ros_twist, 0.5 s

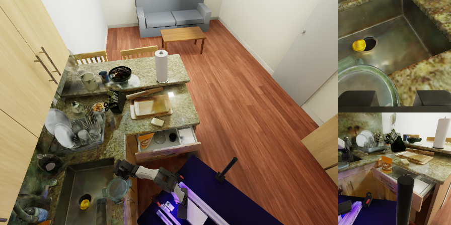R 473 -115 175, 75 6 -65, -7 -98 -16, 14. Camera 81 210 1426, 6 -62 -78, -100 -9 0

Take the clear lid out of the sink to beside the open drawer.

twist: {linear: {x: 0.000, y: 0.000, z: -0.020}, angular: {x: 0.00, y: 0.00, z: 0.00}}
gripper: {position: 0.000}
